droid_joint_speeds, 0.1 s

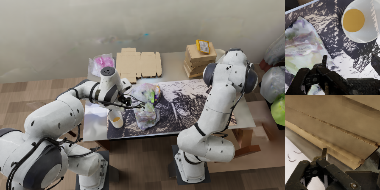R joints -20 44 -17 -101 76 124 46, 618 -576 22, 51 47 -72, 68 -73 0, 76. L joints -27 -23 -6 -156 -9 132 -11, 307 97 187, -6 -4 -100, 30 95 -6, 80. Camera -137 -19 1165, 46 -2 -89, -8 -100 -2

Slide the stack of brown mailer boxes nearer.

[0.00, 0.20, 0.00, 0.37, -0.26, -0.24, 0.12, 0.14, -0.08, 0.37, 0.08, 0.23, -0.07, 0.31, 0.48, 0.11]
